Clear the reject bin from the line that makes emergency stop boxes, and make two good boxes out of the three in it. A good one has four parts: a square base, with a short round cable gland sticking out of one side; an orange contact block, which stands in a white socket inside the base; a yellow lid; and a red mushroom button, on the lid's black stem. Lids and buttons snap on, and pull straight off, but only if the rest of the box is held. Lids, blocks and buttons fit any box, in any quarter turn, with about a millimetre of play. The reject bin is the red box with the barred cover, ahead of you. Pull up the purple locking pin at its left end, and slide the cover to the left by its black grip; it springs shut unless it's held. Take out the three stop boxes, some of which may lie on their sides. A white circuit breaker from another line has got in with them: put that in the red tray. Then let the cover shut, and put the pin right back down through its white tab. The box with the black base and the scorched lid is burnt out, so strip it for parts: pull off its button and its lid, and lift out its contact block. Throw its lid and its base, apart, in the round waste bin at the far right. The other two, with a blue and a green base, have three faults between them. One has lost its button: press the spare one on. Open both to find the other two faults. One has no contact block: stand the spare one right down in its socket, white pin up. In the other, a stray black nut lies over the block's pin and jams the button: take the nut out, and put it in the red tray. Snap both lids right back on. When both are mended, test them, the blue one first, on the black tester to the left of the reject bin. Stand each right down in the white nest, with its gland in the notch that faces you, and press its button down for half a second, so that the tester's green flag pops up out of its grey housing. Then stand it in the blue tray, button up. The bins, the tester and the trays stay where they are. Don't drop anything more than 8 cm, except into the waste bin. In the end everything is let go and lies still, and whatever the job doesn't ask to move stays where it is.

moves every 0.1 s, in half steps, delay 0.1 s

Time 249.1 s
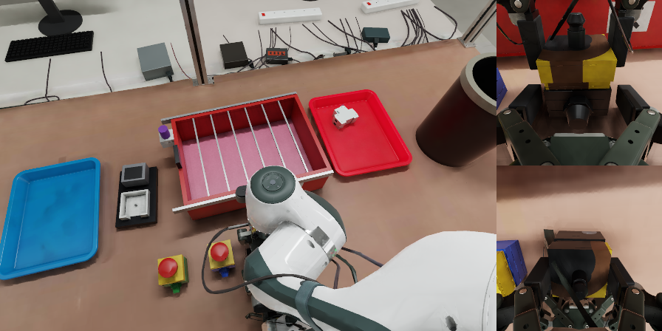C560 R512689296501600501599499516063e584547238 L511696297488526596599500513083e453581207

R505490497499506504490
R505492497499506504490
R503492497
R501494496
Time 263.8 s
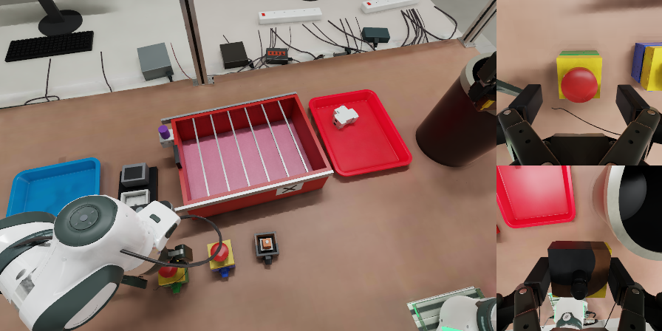C560 R637617361502600500600498508063e696558260 L450675278500600500598500520083e393532206

R567480523501490506490
R550484514501490504490
R557484518501490506490
R565484522501490504490
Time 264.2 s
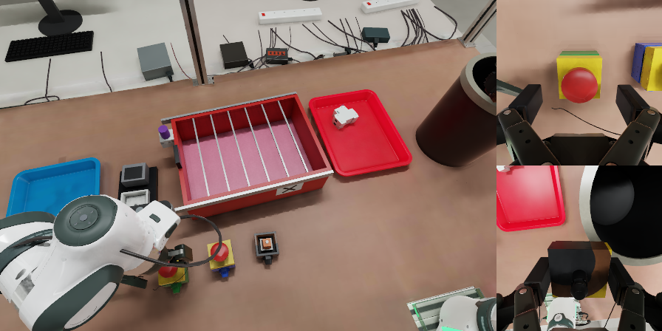C560 R646615365502600500600498509063e697559260 L450675278500600500598500520083e393532206

R550488514501490504490
R557488520501492506490
R561490521499492506490
R550492516499490506490
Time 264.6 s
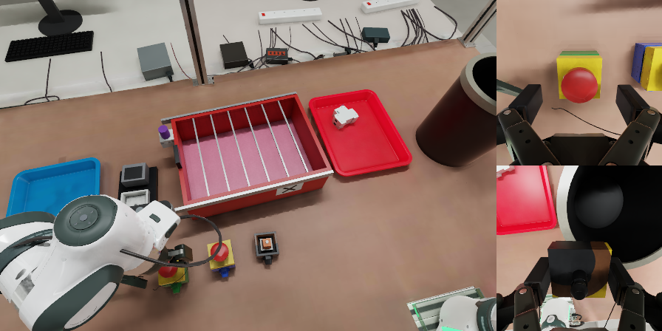C560 R655614369502600501600498508063e697559261 L450675278500600500598500520083e393532206

R547498518499490506490
R539504516499490504490
R535508517499490504490
R528508513499490504490
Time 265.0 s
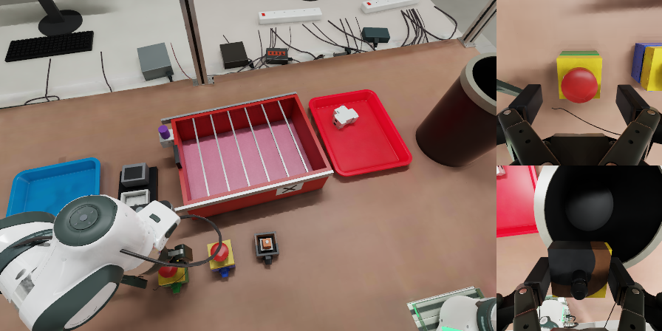C560 R664614373501600501600499508063e697560261 L450675278500600500598500520083e393532206

R517506508499490504490
R509508506499490506490
R505512503499490506490
R503514503499490506490
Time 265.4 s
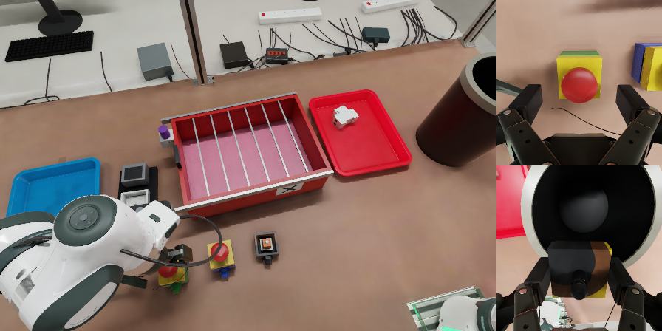C560 R668615375502600500600498508063e698561262 L450675278500600500598500520083e393532206

R503518503501490504490
R503518505501488506490
R501518504501488506490
R497516505502488507490
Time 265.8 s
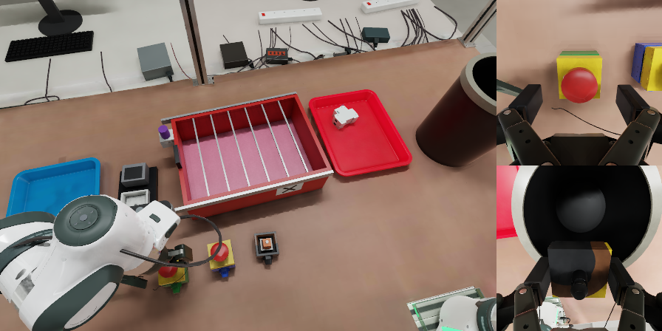C560 R670617375503600499600497508063e698561262 L450675278500600500598500520083e393532206

R491510504502490509490
R486508505502490509490
R486506505502490509490
R486506505502490509490
R486506505502490509490
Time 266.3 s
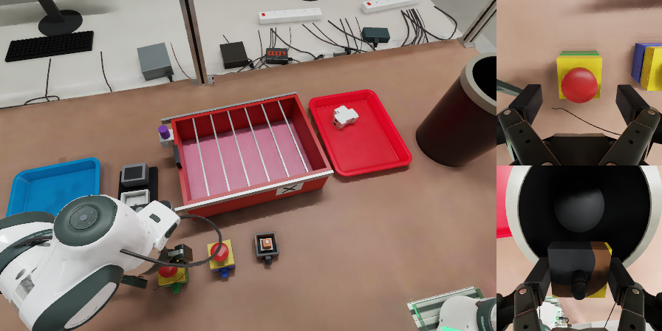C560 R671618375503600499600497508063e698561263 L450675278500600500598500520083e393532206

R489504503502492509490
R491502502502494507490
R494500499501496504490
R497498497
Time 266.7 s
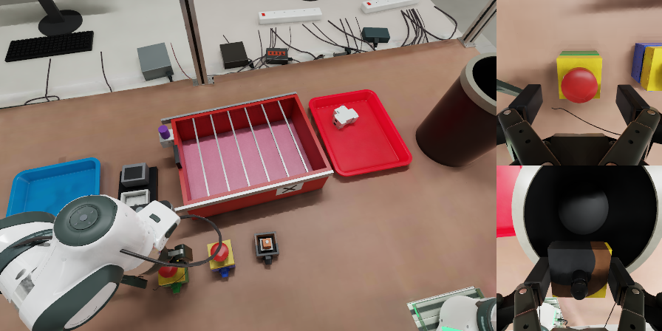C560 R669619376500600500599500512063e700564263 L450675278500600500598500520083e393532206

R499496494
R501496494
R501496494
R503498495
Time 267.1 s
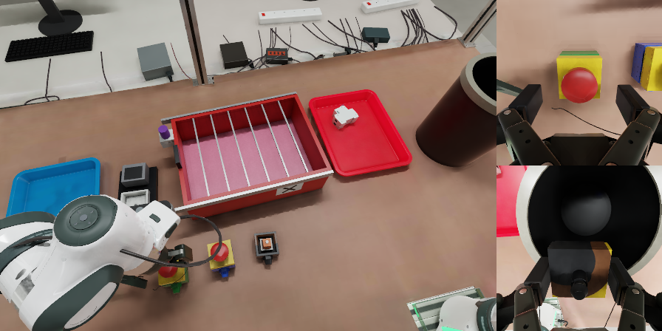C560 R669618376498600500599502513063e701566263 L450675278500600500598500520083e393532206

R503500497
R504502499
R502502499
hold
R502502499500502498520 L500512498
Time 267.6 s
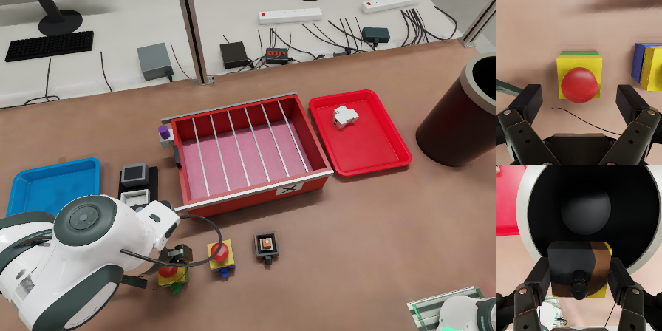C560 R669618376499600500599501513063e701566263 L450675278500600500598500520083e393532206

R502502499500502498520 L500522498
R502502499500502498520 L500534500
R502502499500502498513 L502544500
R502482499 L501550502
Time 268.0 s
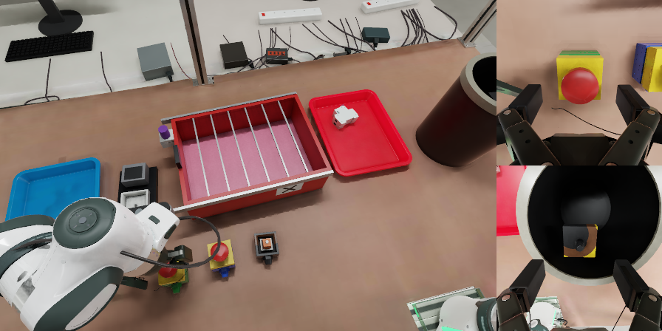C560 R669618376499600500599501513081e701565263 L449677277501600500598499521083e394532206

R502462499 L503552503
R502432499 L503552503
R505410497 L503550503
R501396496 L503544503
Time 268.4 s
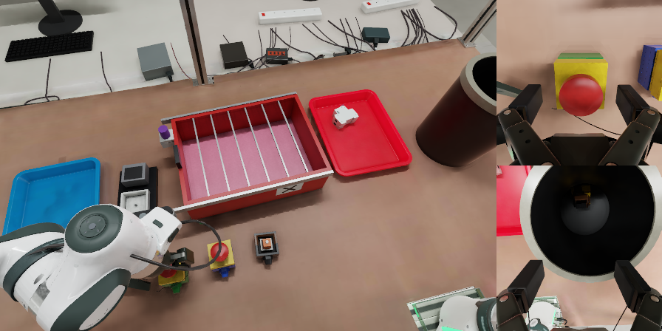C560 R669614376500600502599500513082e700564263 L449684277501600500598499521083e399534209

R491390494 L503538503
R464410481495498503500 L503526505
R440432467495498505500 L503516505
R444458468495498505500 L503510505
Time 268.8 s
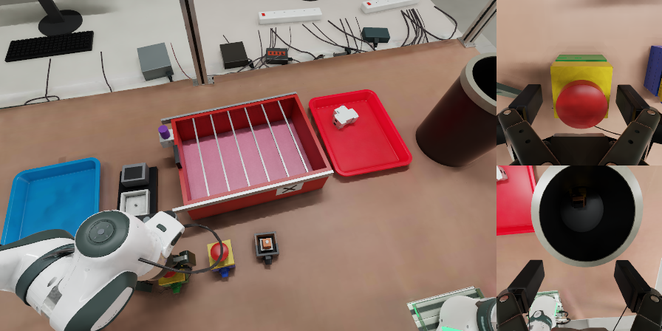C560 R668600375502600503599498512082e697560264 L449688277501600500598499521083e402535211

R436478460495500505500 L505506505
R427494453495502505500 L505504505
R440502459494502507500 L505504505
R436508451494502507500 L502504507
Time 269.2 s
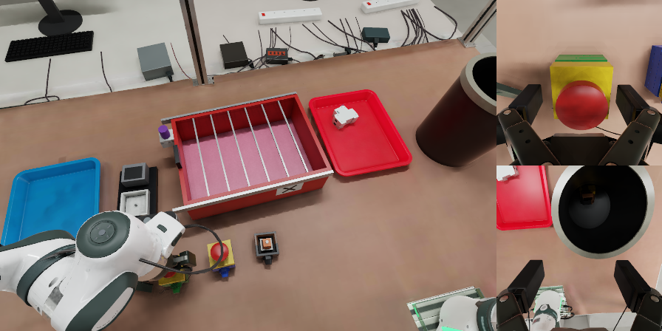C560 R659596371502600502599498513082e694557264 L449689277501600500598499520083e403535211

R431510446496502507500e497488468 L502504507
R446506452496502507500e497488468 L502504507
R438508450499502506500 L502502507
R432510450501504506500 L503502505
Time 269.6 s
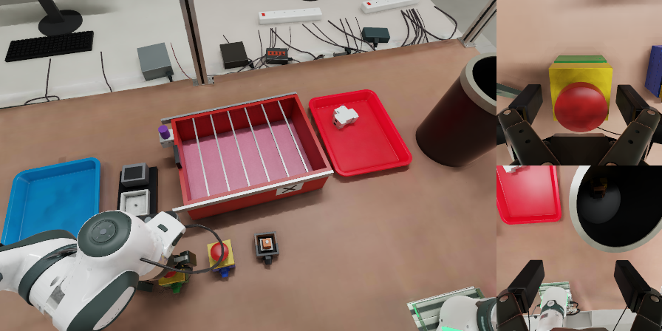C560 R650597365502600500599498514082e694556262 L449689277501600500598499520083e403536211

R442510461501504506500
R434512457502504507500
R427512453504504509500
R439510462504504509500
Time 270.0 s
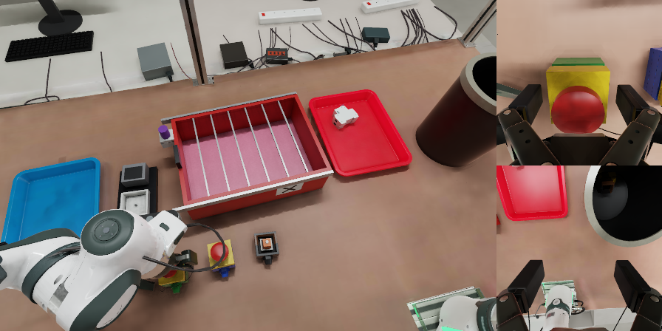C560 R642598360504600501599496514082e694556260 L450690278500600500598500520083e404536212

R432510457503502511500
R425512453505502512500
R438510460503502513500
R431510454505502514500
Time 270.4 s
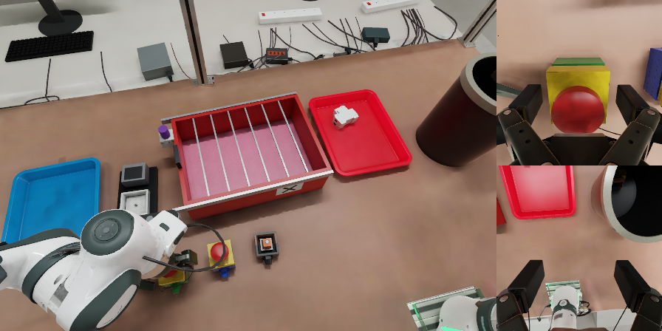C560 R633600355505600503599495514082e694555258 L450690278500600500598500520083e404536212

R426512451507502514500
R436508460507502514500
R429510454506502516500
R422510448508500516500
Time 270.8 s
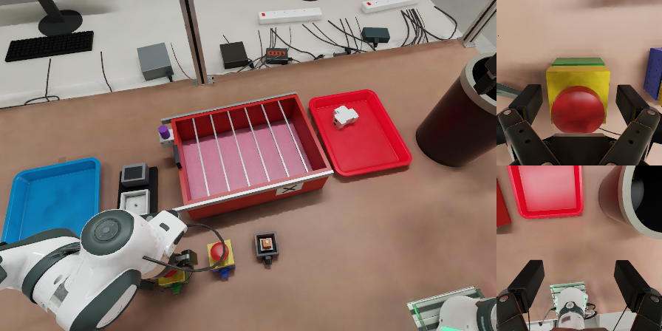C560 R624603350506600506599493514082e693554256 L450690278500600500598500520083e404536212

R437506456506500518500
R430508450508500518500
R425510446508502518500
R435506453506502518500
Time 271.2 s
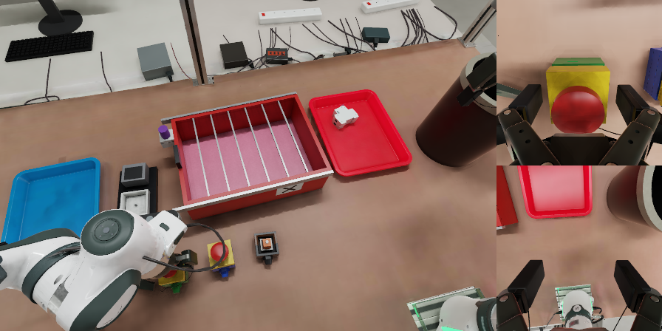C560 R616605345505599510599493514082e693554255 L450690278500600500598500520083e404536212

R430508450506502518500
R425508446506500518500
R435502453504500517500
R428504449504500517500
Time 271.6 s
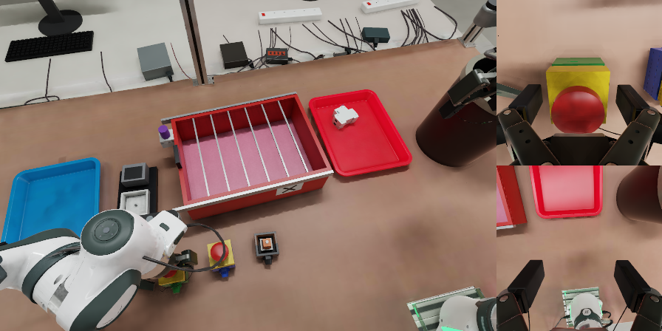C560 R607608340505599514599493514082e693554254 L450690278500600500598500520083e404536212

R420504447504500517500
R431502454502500517500
R424504450502500517500e513514515
R416504446502500515500e507510522
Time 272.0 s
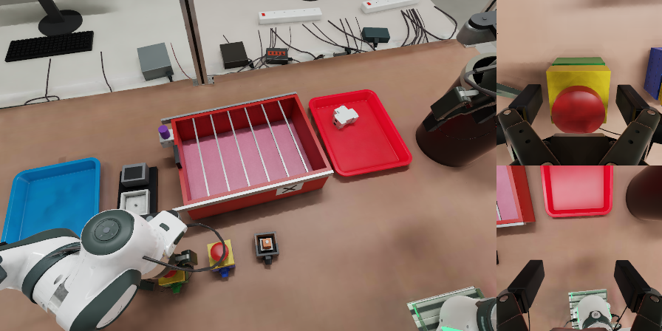C560 R599611334503598518599494515082e693553254 L450690278500600500598500520083e404536212

R427500453500500516500
R422502450501500515500
R416504448501500515500
R430500458501502515500
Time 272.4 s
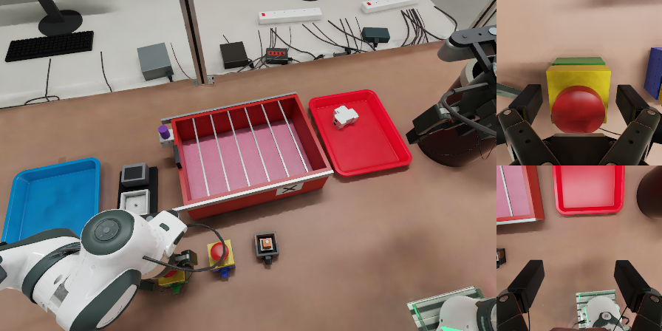C560 R590613329502598520599495516082e692553257 L450690278500600500598500520083e404536212

R423504454501502513500
R417506451501502511500
R428504460500502508500e479486526
R420506456500502508500e472482530
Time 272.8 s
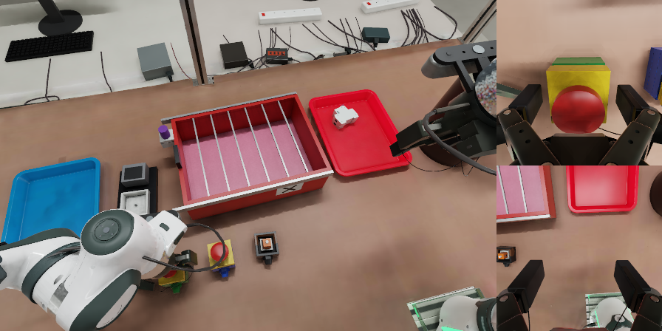C560 R581615323499597523599497516082e691552259 L450689278500600500598500520083e404536212

R412508456502502509500
R424502465502502509500
R423506462506502508500
R417508461509502506500
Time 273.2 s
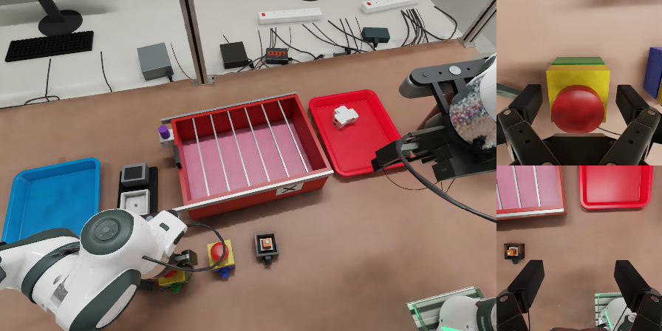C560 R572618317498597524599498517082e687550263 L450689278500600500598500520083e404536212

R430504468509502506500e465480524
R424506465511502507500e459478531
R416506465513500507500
R426502474510500509500
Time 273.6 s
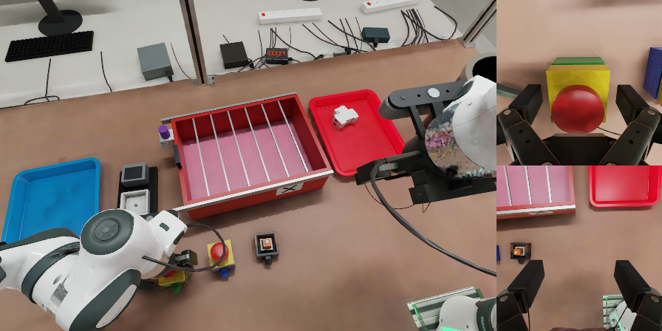C560 R564621311497596529599498517082e682547265 L450689278500600500598500520083e404536212

R421506470514500510500
R415506469517502508500e441470521
R406510463520502509500e429466520
R419506468517502508500
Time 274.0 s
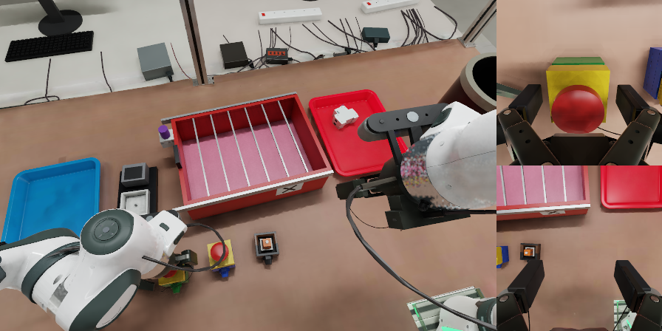C560 R555624306495594535598498518082e676543268 L450689278500600500598500520083e404536212

R414508466518500509500
R411508468520500509500
R404508464524500512500e409464500
R417504469518502509500e422472508
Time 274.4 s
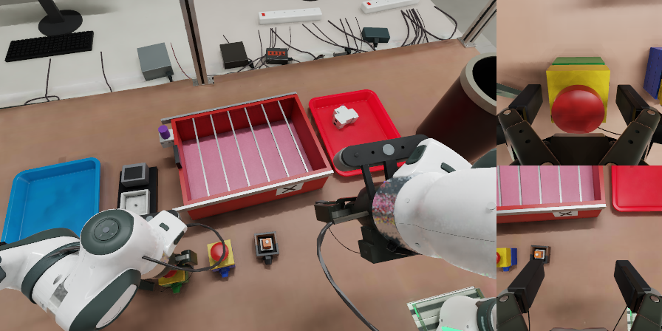C560 R545627301494590543598498518082e666539270 L450689278500600500598500520083e404536212

R412506464520502509500
R406504464520502511500
R415498477518502511500
R410500474520502511500e404474480
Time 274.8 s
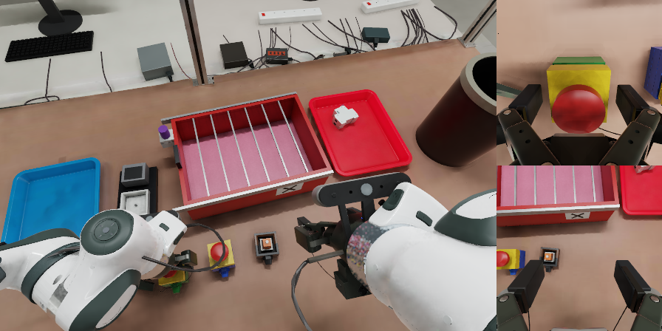C560 R537631294492585552598498519082e655535269 L450689277500600500598500520083e404536212

R400500469524502512500e390474469
R412496472520500511500
R405502468522500512500
R401504467526502513500
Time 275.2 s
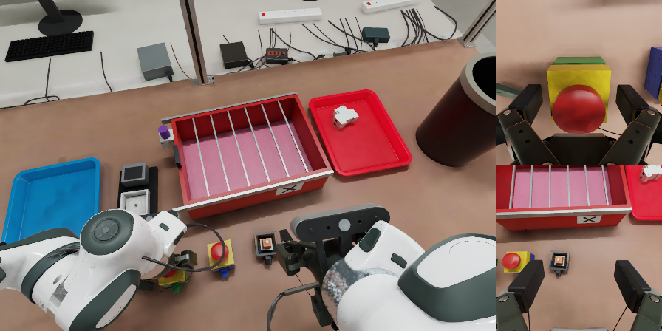C560 R528634290490578561598498520082e643532266 L450689278500600500598500520083e404536212

R412500474522502512500
R405504468526502513500
R396504462530500513500e382500418
R407500467524500512500
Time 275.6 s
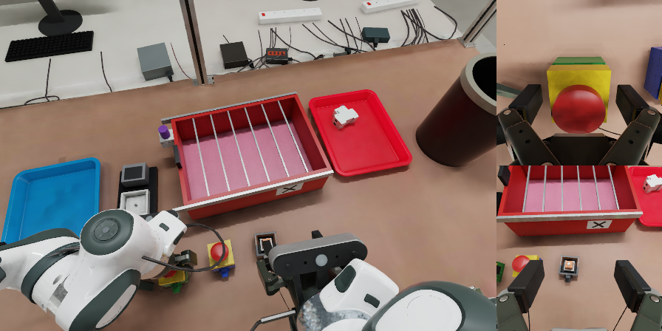C560 R520637286488570570598497520082e631530258 L450689278500600500598500520083e404536212

R402504462528500513500
R398504463532502514500
R412498472526502513500
R407500467528502513500
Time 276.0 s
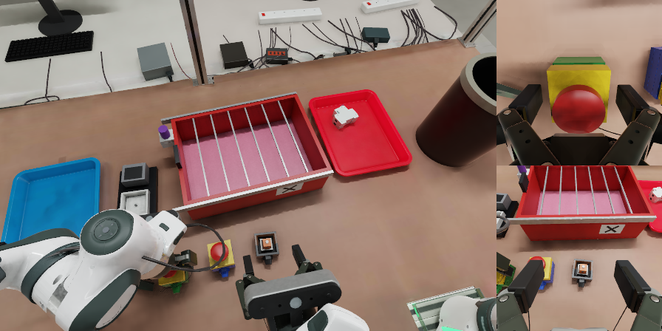C560 R510641280485560578598498521082e617531247 L450689278500600500598500520083e404536212

R402500462532502514500
R415492467526502513500e425540401
R409496461526502513500e424552391
R403498458525502514500
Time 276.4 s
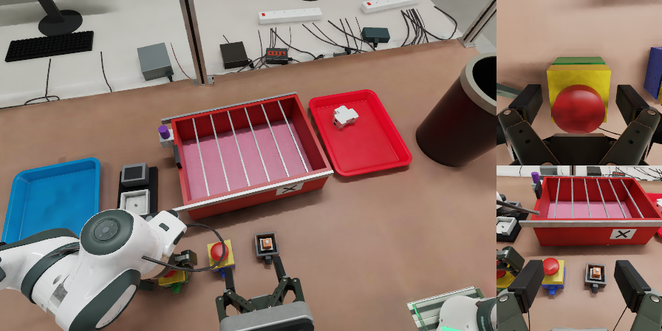C560 R501644276483549585598497522082e605536235 L450689278500600500598500520083e404536212

R417496461519504513500
R415504459516506512500
R414508456514508512500
R425502461510508511500
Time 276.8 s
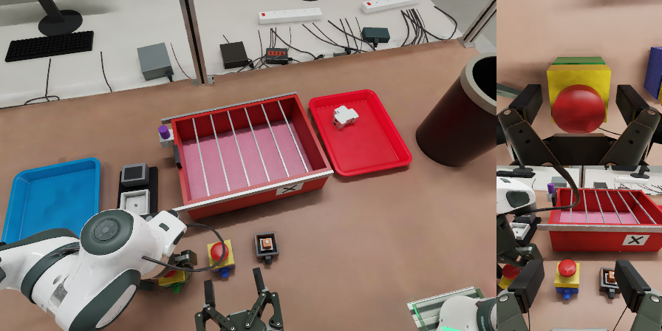C560 R491647271480539590597497523082e597543222 L450689278500600500598500520083e404536212

R421508454508506510500
R418512449506506510500e449576430
R429508456502506509500e460566443
R421510454500506508500
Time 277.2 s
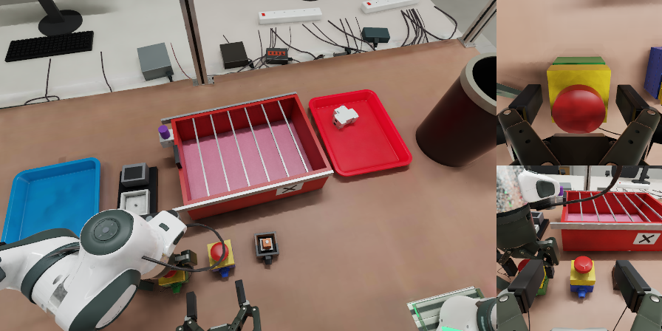C560 R482651266480535592597497522082e589552214 L450689278500600500598500520083e404536212

R413510450501504506500
R422504456499504506500
R416510455499504504500
R414516454497504503500
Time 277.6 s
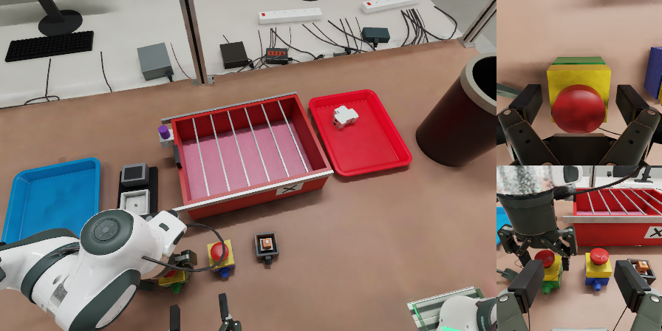C560 R474656260479533592597498522082e584561207 L450689278500600500598500520083e404536212

R422514458497504503500e461578468
R420522458497504503500e458588469
R416528455497504505500
R420524458499504506500
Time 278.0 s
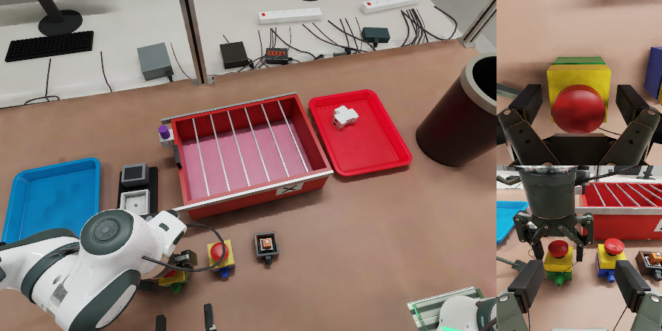C560 R466662256480534592598498522082e578571204 L450689278500600500598500520083e404536212

R429536478499504506500
R443548498
R456536502497502503500e477562494
R462540511495502505500e481558495
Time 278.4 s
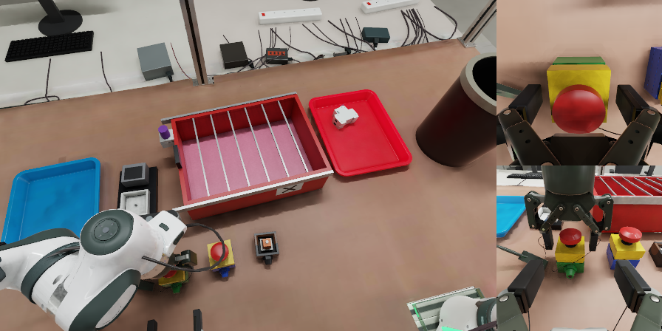C560 R460671255481532593598498521082e573582202 L450689278500600500598500520083e404536212

R460542511492500506500
R458526504494498507500
R458526504494498507500
R458522504494500509500
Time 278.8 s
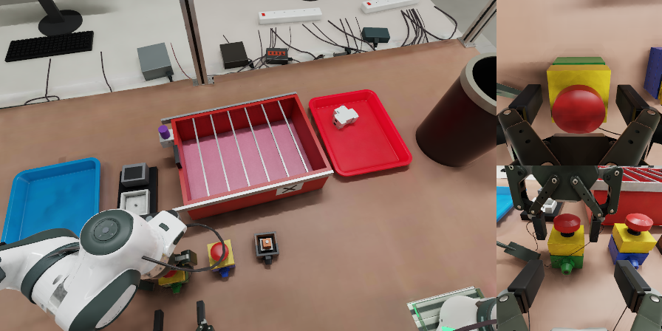C560 R460681259482532593598496520082e570590202 L450689278500600500598500520083e404536212

R458520502494500509500
R457516500493500511500
R458506494493500511500
R459500490491500512500
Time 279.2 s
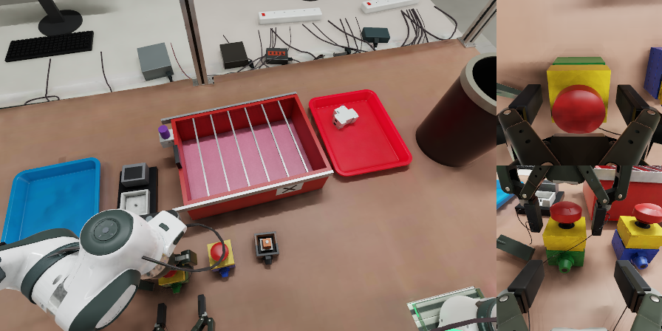C560 R459688263483531593598495520082e568594203 L450689278500600500598500520083e404536212

R462498487491500512500
R462496487491500512500
R464496487493500513500
R464496487493500511500
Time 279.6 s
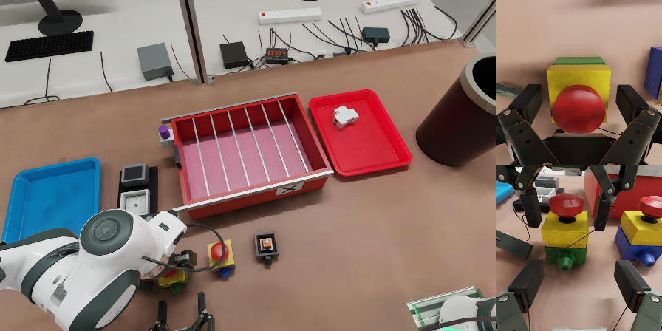C560 R458691264483532593598495520082e567597204 L450689278500600500598500520083e404536212

R464498489493500511500
R462496487491500512500
R463492485491500512500
R464486481491500512500
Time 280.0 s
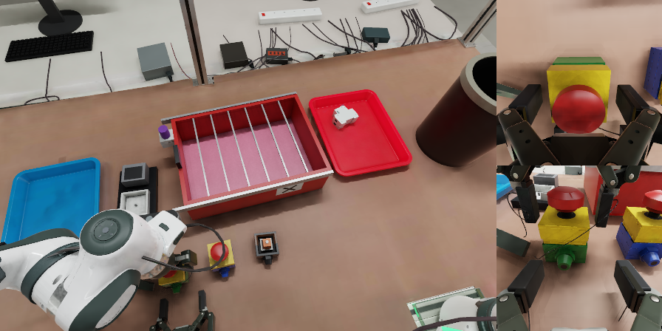C560 R458693265482531593598495520082e566599204 L450689278500600500598500520083e404536212

R466480479491500512500
R466480479491500512500
R466480479491500512500
R471478485494500509500
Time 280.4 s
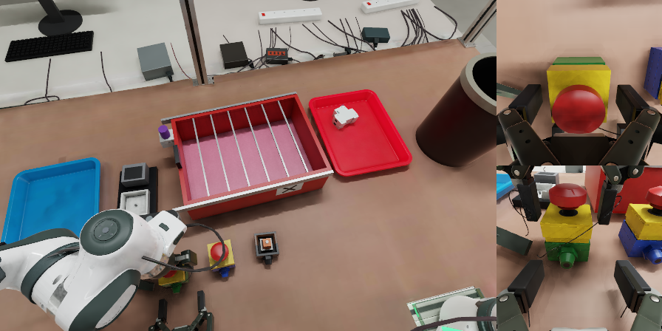C560 R457693264482533593598497520082e566599204 L450689278500600500598500520083e404536212

R480482491497500505500
R490490498
hold
R501502502
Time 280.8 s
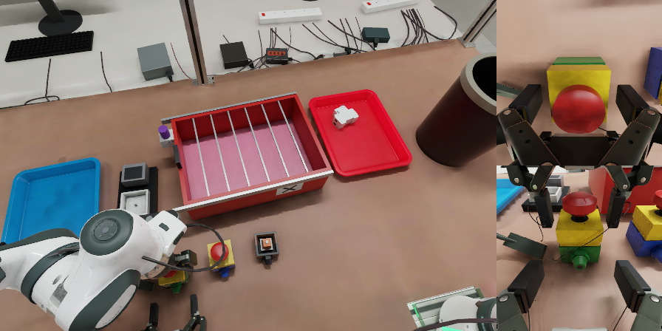C560 R453691263481534592598501520082e566599204 L450689278500600500598500520083e404536212

R503502503
R503502503
hold
hold
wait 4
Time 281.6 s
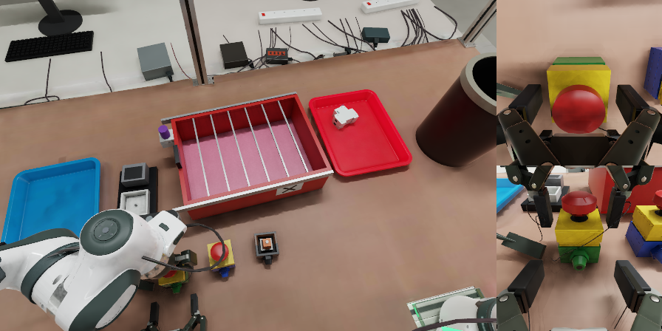C560 R454691263481534592598500520082e566599205 L450689278500600500598500520083e404536212

R500504508 L500500500500498500460
R498508518 L500500500500498500460
R496512532 L500500500500498500460
R494516542 L500500500500498500460
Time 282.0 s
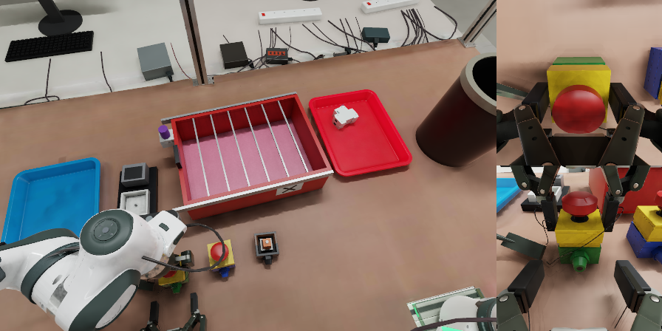C560 R453691264481534592598500520082e566600205 L450689278501600500598500520065e404536212

R493518546 L500500500500500500460
R491518545 L500500500500500500460
R492512531 L500500500500500500460
R492508525 L500496500
